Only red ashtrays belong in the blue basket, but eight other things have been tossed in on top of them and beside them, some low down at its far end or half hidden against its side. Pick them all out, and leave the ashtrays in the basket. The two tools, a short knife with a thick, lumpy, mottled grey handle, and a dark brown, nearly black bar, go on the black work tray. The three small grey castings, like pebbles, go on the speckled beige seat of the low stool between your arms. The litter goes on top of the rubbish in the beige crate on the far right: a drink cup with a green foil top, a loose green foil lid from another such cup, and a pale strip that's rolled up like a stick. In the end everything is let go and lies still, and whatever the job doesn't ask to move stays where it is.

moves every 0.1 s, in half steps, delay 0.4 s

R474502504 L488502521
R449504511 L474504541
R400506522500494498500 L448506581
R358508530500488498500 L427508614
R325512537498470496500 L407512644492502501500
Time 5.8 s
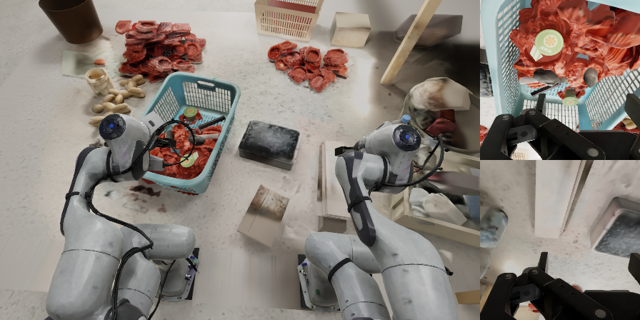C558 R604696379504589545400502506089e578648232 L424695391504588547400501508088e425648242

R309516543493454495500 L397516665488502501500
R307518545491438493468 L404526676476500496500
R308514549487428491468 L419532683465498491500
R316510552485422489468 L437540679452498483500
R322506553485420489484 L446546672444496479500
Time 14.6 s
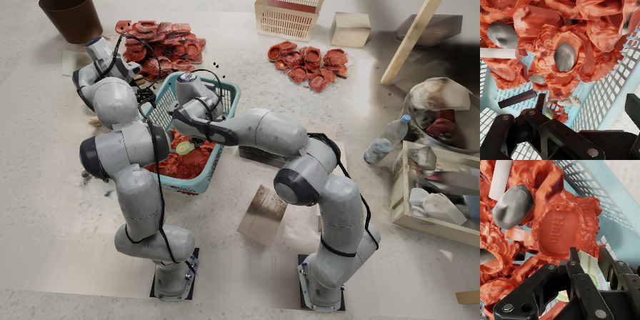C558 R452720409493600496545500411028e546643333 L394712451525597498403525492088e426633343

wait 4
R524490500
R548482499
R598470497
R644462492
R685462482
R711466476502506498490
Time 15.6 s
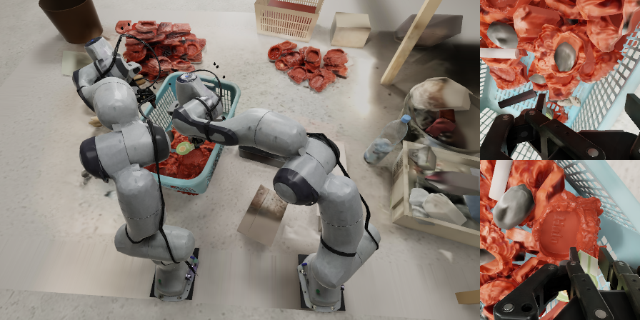C558 R452721410493600496545500411028e547642333 L394712451525597498403525492088e426633343

R722476468502520498479 L514500497502508502500
R724486464502534496487 L527498493502518502500
R721494463499546494500 L547500489504538504500
R500500500500500500500 L500500500500500500500
R500500500500500500500 L500500500500500500500
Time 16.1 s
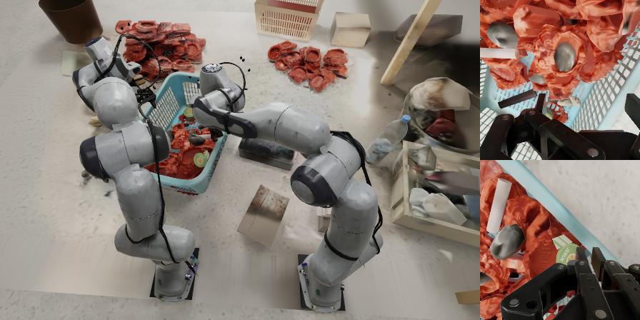C558 R476715413493600495544498410007e558634327 L394712451525597498403525492088e426633343

R458504504500492502500 L488500499
R472512505 L492502499
R493510507 L494502501
R501506506 L494502501
R502502504 L494502501
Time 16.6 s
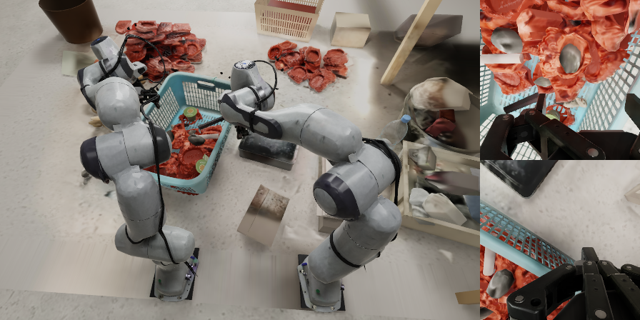C558 R498711411494600495534497406000e568627316 L398712451523597497403523498088e427632342

R504500504 L494502501
R504500502 L494502501
R504500502 L494502501
hold
hold
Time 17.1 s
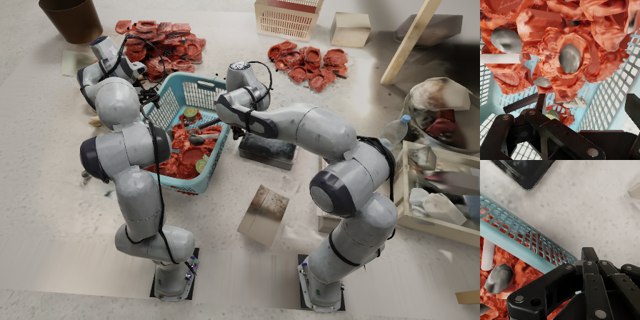C558 R495713411494600494535497407000e567628319 L397712450523597497403523498088e427632342

hold
hold
hold
hold
hold
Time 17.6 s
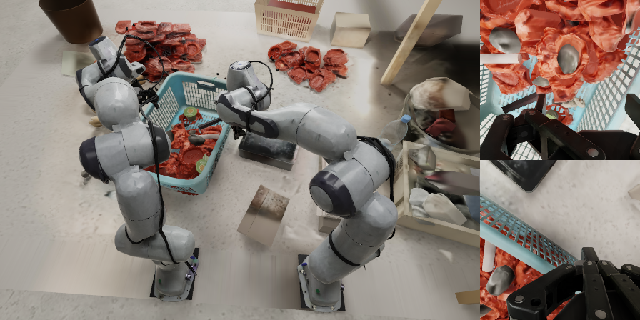C558 R496713412494600494535497406000e567628319 L396712450523597497403523497088e426632342

hold
L519502488500506498500
L538502476500512496500
L572508451497530492460
L601510426497544488460
L620510406496558484460
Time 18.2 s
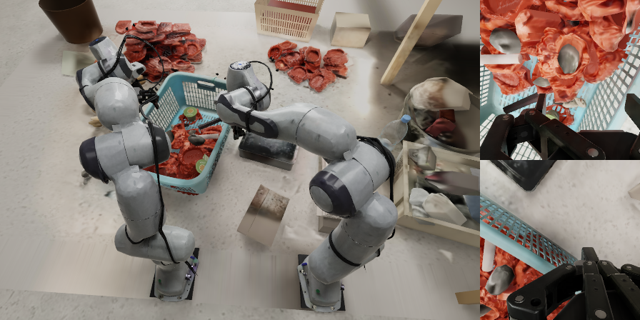C558 R496713412494600494535497406000e567628319 L397712450524597497403524499088e427632341

L625510398496566482460
L622512394496570480474
L617518396496572480484
L617526396496572480494
L619532396496572482500
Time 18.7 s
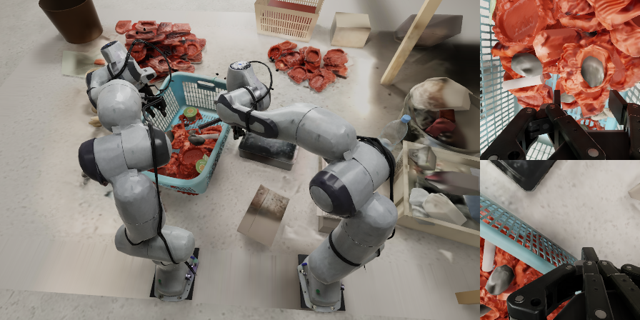C558 R496713412494600494535497406000e567628319 L411715444528595489407530521052e428630338

L619538396496564484500
L617540398497554488500
L594534413499534494500
L571530429502518498500
L538516452504508500500
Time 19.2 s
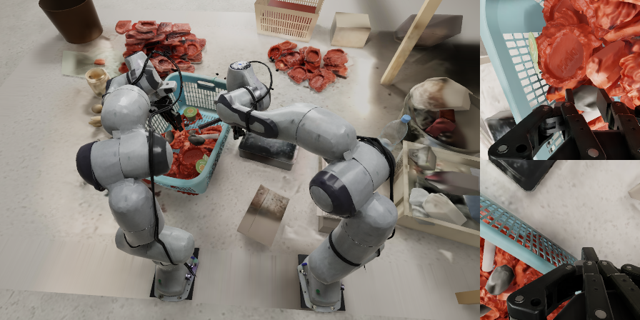C558 R496713412494600494535497406000e567628319 L433720428532590472431543559032e430627332

L515504466
L500496480
L499492486
L497494488
L497494490
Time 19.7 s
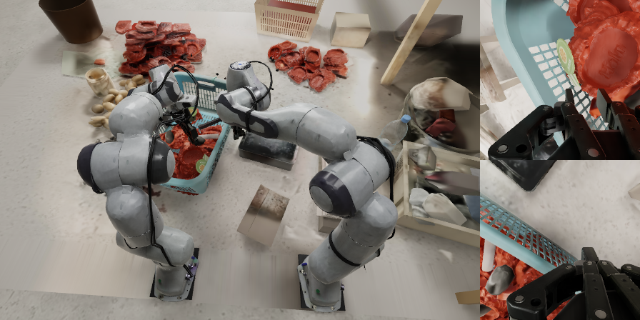C558 R496713412494600494535497406000e567628319 L450728416531588464446547569032e432626328

L499496490
L499496492
L501498494
hold
hold
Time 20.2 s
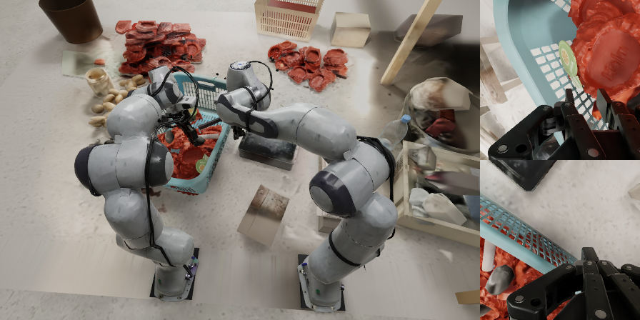C558 R496713412494600494535497406000e567628319 L450727415530588465446547570032e432625326

hold
L498502504
L498500504
L498500504
L500500504
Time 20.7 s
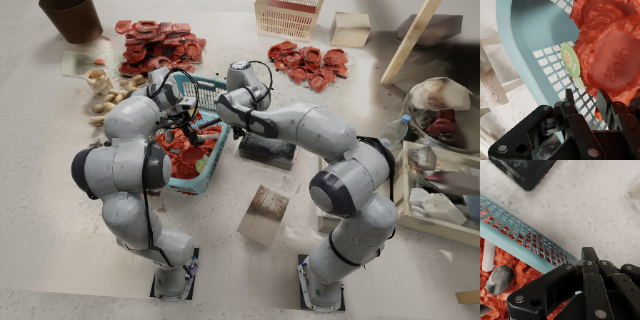C558 R496713412494600494535497406000e567628319 L450727413530589466446546571032e431624324

L500500504
L500500504
L500500500495486507500
L500500496491474511500
L497500490484454518500
L496500482478438524500
L496498476474428527500
L497498470475422529500
L497496466475420529500
L497496464475420529500
